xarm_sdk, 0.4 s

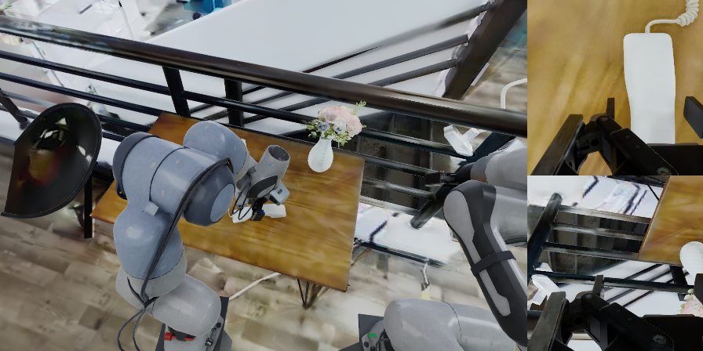R 345 -355 399, 47 2 -88, -1 100 1, 88. L 388 179 46, -9 26 -96, 97 26 -2, 69. Camera -140 74 1064, 56 6 -82, 12 -99 0
right.set_servo_cartesian([345.4, -355.0, 399.3, 179.3, 28.1, -179.5])
right.set_gripper_position(850)
left.set_servo_cartesian([388.3, 179.4, 46.3, -178.9, -15.8, 104.5])
left.set_gripper_position(670)

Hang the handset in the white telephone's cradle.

right.set_servo_cartesian([345.4, -355.0, 399.4, 179.3, 28.1, -179.5])
left.set_servo_cartesian([391.8, 180.0, 36.1, -179.1, -14.9, 104.1])
left.set_gripper_position(672)
